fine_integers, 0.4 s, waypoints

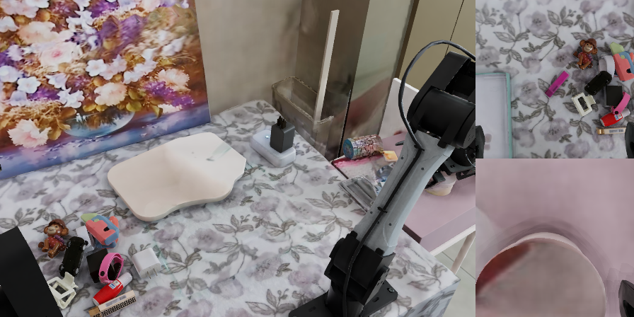R 140 -639 26, 25 -4 -97, -19 -98 -1, 91. L 283 272 310, 47 0 -88, -1 -100 -1, 98. Camera -283 143 706, 67 -38 -64, -49 -87 0
13959,-63877,2592,30888,-2945,3949,9115,28277,27235,30960,-30390,246,-7644,9820

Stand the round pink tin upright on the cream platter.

14368,-63436,1999,30960,-2687,3954,9208,28274,27231,30967,-30391,247,-7649,9820
